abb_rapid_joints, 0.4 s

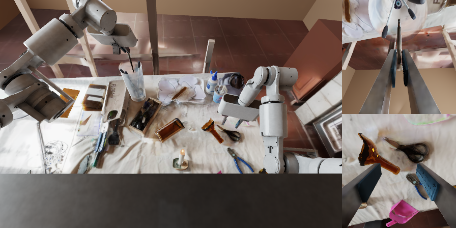R joints -66 98 94 -90 -9 114 12, 435 -278 128, 0 0 -100, -28 -96 0, 56. L joints -153 -98 136 -50 -22 76 149, 716 213 332, 50 -9 -86, 17 99 -1, 8. Torso joints 341. Base. Head 0 58. Camera 61 2 817, 53 0 -85, 0 -100 -1
T_ROB_R: MoveAbsJ [-65.5,97.6,94.3,-89.9,-9.4,113.7,11.6], vmax, fine, tool0;
T_ROB_R: g_MoveTo 55.5;
T_ROB_L: MoveAbsJ [-152.6,-98.4,135.6,-50.1,-21.6,76.1,148.6], vmax, fine, tool0;
T_ROB_L: g_MoveTo 7.8;
Set_torso [341.4];
Set_base [0.0,0.0,0.0];
Set_head [0.0,57.8];

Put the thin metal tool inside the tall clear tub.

T_ROB_R: g_MoveTo 56.5;
T_ROB_L: MoveAbsJ [-147.2,-96.9,140.6,-47.1,-21.5,67.0,146.8], vmax, fine, tool0;
T_ROB_L: g_MoveTo 0.0;
